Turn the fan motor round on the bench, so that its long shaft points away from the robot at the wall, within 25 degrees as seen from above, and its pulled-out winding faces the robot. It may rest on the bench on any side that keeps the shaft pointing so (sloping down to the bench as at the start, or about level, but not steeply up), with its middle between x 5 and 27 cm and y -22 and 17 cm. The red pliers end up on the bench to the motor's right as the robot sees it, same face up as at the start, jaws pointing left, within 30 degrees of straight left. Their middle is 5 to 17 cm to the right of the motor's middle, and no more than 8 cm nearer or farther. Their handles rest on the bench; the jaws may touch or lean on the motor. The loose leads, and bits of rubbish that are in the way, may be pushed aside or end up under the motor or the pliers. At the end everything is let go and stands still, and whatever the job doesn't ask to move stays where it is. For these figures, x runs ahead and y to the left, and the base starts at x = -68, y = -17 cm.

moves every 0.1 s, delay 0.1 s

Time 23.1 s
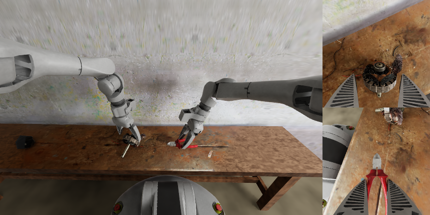C532 R525644376463592492487504599055e600545311 L455633384503599515592503461119e419504316 E500533

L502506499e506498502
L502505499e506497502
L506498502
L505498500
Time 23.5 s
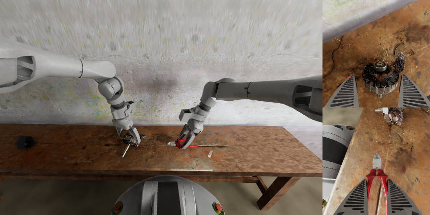C532 R525644376463592492487504599055e600545311 L454636384503599514592503461119e420504317 E500533

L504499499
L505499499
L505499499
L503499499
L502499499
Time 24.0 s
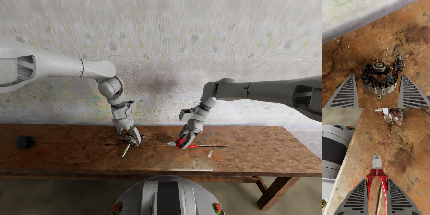C532 R525644376463592492487504599055e600545311 L455635384503599515592503461119e420504317 E500533

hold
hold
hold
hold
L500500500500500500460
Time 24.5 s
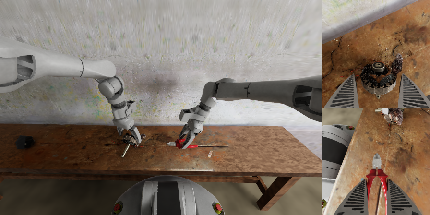C532 R525644376463592492487504599055e600545311 L455635384503599514592502461119e420504317 E500533

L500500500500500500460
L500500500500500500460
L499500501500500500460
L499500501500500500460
